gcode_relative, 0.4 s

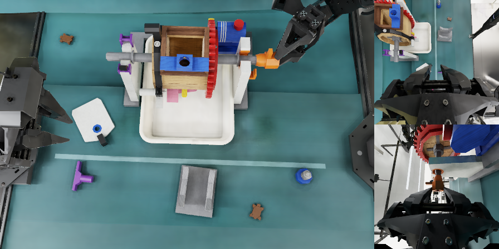R 182 -180 143, -72 69 1, -1 1 -100, 33. L -22 219 253, 0 -58 -82, -100 1 0, 27. Camera -176 0 785, 30 2 -95, 3 -100 -1

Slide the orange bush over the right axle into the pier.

T1 G91 G1 X0.3 Y7.8 Z3.4 A-0.3 B0.0 C0.0 S22.2
T2 G91 G1 X0.0 Y0.0 Z0.0 A0.0 B0.0 C0.0 S27.4
